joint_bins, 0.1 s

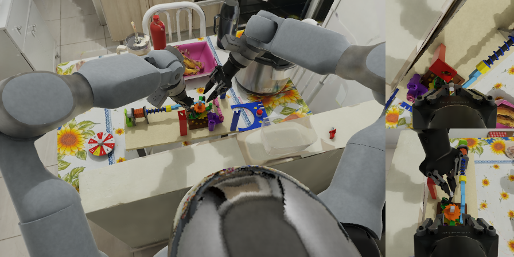R joints -128 -53 78 74 66 -11 -65, 558 -143 298, 1 53 -85, 100 -1 0, 37. L joints 124 82 -74 -82 48 -44 -1, 554 -70 253, 20 -25 -95, 80 61 1, 11. Camera 4 48 1019, 51 -13 -85, -25 -97 0

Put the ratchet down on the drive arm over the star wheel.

128 128 128 128 128 128 128 95 128 128 128 128 126 128 129 79
